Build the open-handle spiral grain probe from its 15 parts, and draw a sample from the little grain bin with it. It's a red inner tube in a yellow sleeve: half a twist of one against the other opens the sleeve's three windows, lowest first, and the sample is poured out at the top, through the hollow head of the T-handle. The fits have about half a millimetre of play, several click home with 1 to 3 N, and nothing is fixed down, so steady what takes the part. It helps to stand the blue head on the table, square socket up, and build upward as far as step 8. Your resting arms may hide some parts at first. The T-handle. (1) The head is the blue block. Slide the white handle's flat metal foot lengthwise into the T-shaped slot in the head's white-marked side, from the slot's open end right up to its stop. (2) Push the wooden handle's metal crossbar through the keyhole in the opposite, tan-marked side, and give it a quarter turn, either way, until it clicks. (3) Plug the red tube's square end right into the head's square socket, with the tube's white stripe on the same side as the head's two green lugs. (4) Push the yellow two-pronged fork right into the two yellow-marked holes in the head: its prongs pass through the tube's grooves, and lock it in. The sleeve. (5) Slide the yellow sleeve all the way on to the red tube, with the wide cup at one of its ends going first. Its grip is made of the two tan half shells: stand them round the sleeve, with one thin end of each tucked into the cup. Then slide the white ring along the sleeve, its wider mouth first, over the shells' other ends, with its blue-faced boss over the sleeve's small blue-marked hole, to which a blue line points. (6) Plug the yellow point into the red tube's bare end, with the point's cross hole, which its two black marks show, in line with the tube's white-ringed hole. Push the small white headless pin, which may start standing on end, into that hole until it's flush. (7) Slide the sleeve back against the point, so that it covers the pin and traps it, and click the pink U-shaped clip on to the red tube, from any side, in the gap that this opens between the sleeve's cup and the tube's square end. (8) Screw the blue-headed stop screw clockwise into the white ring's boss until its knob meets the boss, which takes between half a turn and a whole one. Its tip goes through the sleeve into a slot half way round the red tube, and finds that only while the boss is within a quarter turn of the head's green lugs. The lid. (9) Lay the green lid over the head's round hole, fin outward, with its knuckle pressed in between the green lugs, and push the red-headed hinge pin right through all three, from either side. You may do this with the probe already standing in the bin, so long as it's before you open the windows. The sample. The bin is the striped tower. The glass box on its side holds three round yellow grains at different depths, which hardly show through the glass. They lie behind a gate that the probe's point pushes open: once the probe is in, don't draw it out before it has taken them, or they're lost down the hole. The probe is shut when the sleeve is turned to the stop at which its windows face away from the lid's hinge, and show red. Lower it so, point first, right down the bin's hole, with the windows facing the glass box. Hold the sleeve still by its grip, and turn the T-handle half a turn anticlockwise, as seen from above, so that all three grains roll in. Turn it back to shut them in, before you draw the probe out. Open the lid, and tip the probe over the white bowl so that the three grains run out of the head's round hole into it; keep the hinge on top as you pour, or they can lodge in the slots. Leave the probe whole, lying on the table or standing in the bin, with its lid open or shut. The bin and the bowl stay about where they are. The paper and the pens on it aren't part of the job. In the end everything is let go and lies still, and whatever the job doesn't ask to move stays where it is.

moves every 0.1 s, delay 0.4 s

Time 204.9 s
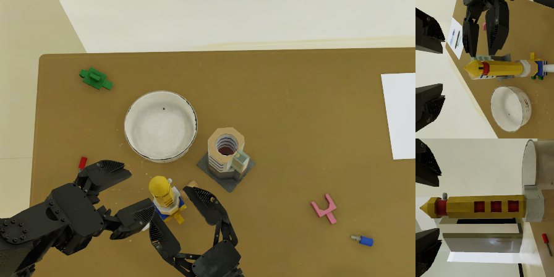C576 R489734282439501579420499439061e608706227 L482710282557570543439500579046e377654213

R495500504
R495500504
R497500503
R498500503
R499500502501500500488
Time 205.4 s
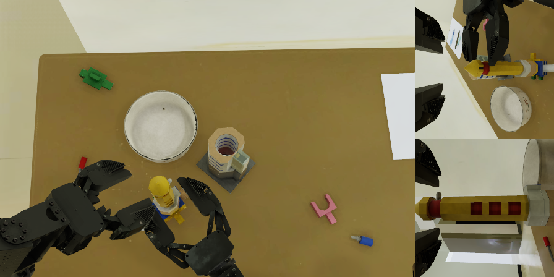C576 R486734286440501580420500440061e605707231 L482710282557570543439500579046e377654213

R499500500501500500488e498499507
R501499499500500500480e499498507
R501500497500500500485
R502500497500500500479
R502500496500499500485
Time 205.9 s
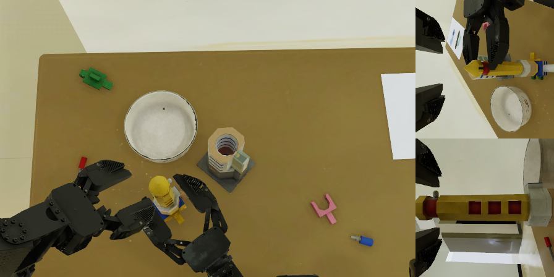C576 R485734288440501580420500440056e604707232 L482710282557570543439500579046e377654213

R501500497500499500463
R500500498500500500469
R500500498500500500473
R500500498500500500473
R500499498500500500473
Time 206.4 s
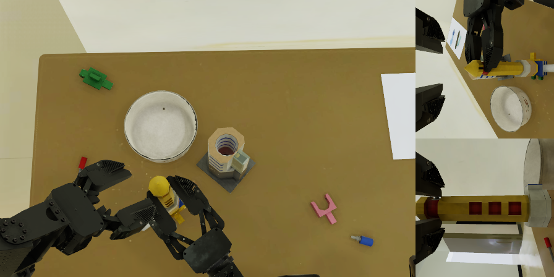C576 R485734287440501580420500440030e605707233 L482710282557570543439500579046e377654213

hold
hold
hold
hold
hold
hold
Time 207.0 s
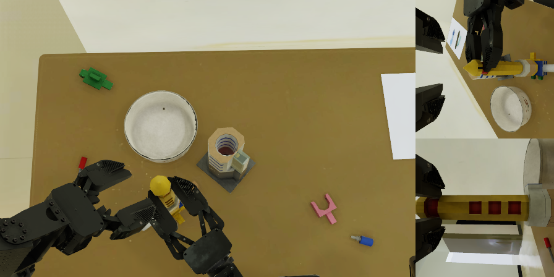C576 R486734287440501580420500440028e605707233 L482710282557570543439500579046e377654213

hold
hold
R500500501
R501501502
R501501501500500500521
R501501501500500500521
R501501501500501499518
R501501501500501499508
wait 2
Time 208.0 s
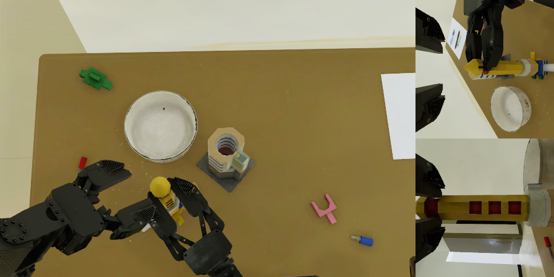C576 R486734286440501580420500440034e605707233 L482710282557570543439500579046e377654213

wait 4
R509501489
R518501478499499501500
R525506474497499499479
R528508477496500498479
R521505483496500498484
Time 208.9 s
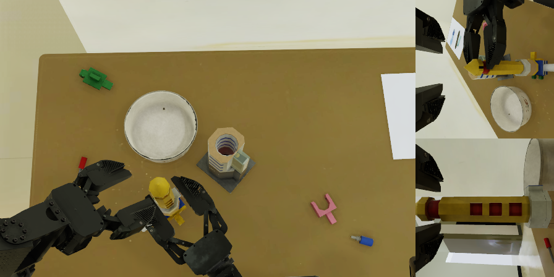C576 R486734286440501580420501440047e606706232 L482710282557570543439500579046e377654213

R522508487495500498494
R528510489495501497500
R533514488494501495500
R531514489493501496500 L500514500500500500518
R531515492493501497500 L500528500500500500518
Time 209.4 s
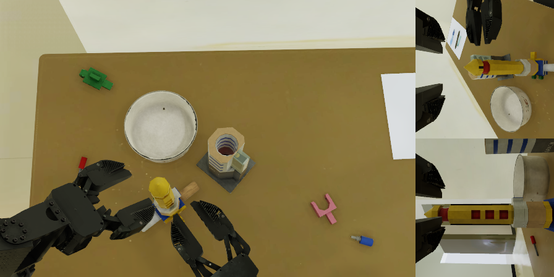C576 R498737276440506580420500440028e615701227 L482710282557570543439500579046e377654213

R531515493494501496500 L501535497499500499513
R520509495496500497500 L501523497499500499505
R519510496496500498500 L501523496
R526513497495501498500 L501528499501500499500
R533519497494501495500 L501535496
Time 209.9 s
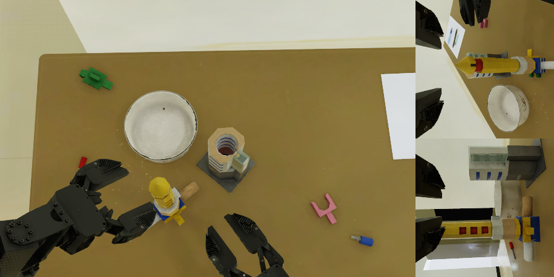C576 R514744271443519580418499442027e624691224 L481716283557570544439499579061e377656213

R520512497496501497500 L501524495499500498500
R520511499496501498500 L502522497500500497500
R527515499495501497500 L501528499502500497500
R534520500495501495500 L500536496501500497500
R520512499496500497500 L501524495
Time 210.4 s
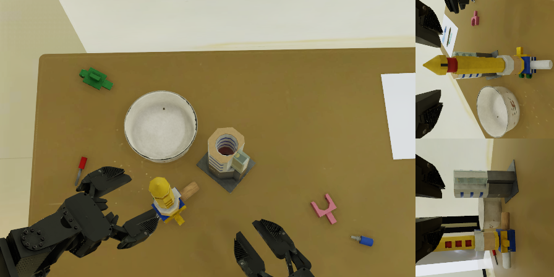C576 R527751269445529579418499443027e629683222 L481730282557569544439500579064e378660211

R520512501496501497500 L501524496500500498500
R526516502495501497500 L502527500503500497500
R532519502495501495500 L501536496502500496500
R521512501497501497500 L502523495
R520511502496501497500 L501523496500500498500
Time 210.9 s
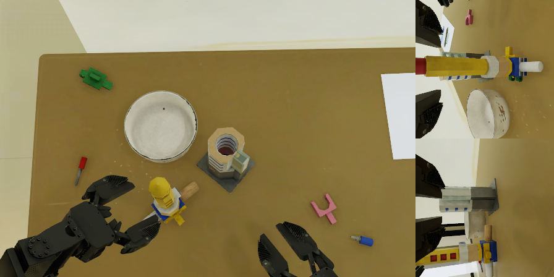C576 R539758269448538577417498445027e632677221 L481742282560565546439500579064e378665210

R526516503494501496500 L502527500502500497500
R533519504494501495500 L500536497502499496500
R520511502497501497500 L501523496501500497500
R520511502497501497500 L501522496501500498500
R526516503494501496500 L502523500503500496500
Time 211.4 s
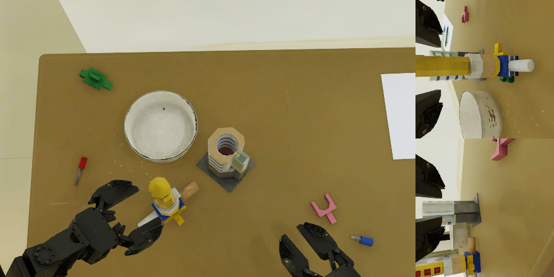C576 R551765269452547574415498447027e634673221 L481755282564559549439500579064e380671210

R533519505494501494500 L501531497502500496500e511524496
R520511503497501497500 L501520497e508517495
R517509503496501497500 L501512499501499498500
R519511502495501496500 L501507501
R519509503496501496500 L501509499
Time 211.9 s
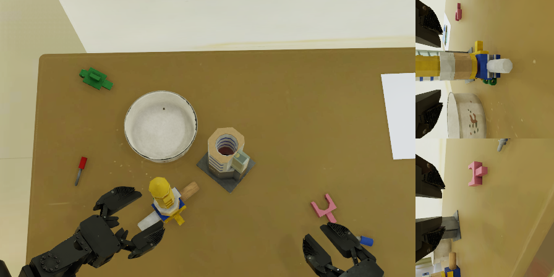C576 R564774270457558569414498449027e636668221 L481768282567553552439500579064e384679210

R514508502497501498500 L502506499501500498500
R513507503498501498500 L502504500
R509504502 L501504499
R508503502498500498500 L502501500
R508503501
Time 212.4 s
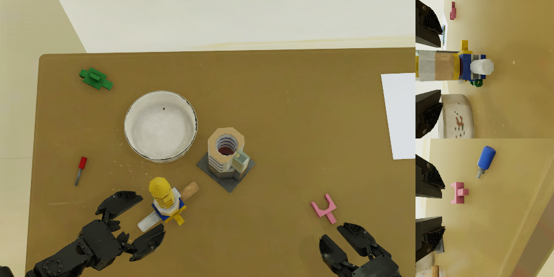C576 R573779270462566565413499450027e637664221 L481775282568551553438500579064e386685209

R506502502499500499500
R506503501498501499500
R508503502498501498500
R506502502
R502501502
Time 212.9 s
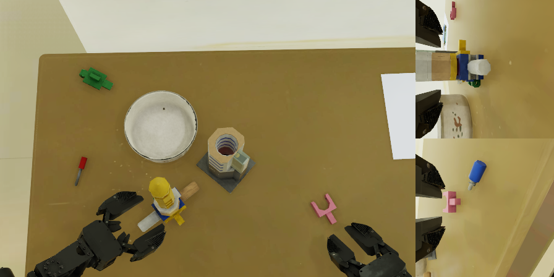C576 R578782270464569563413499451027e637663221 L481776282568550553438501579064e387686209

hold
hold
hold
R496506507 L506506504
R493512512 L511510508
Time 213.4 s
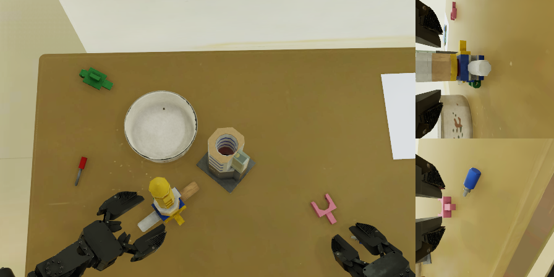C576 R580783270466571562412500452027e637663221 L482776282569550553438501579064e387687209

R493510511 L510508507
R496508509 L507506507
R497508507 L506506508
R497508507 L506504508
R498507506 L505503506
R499503503 L502502504
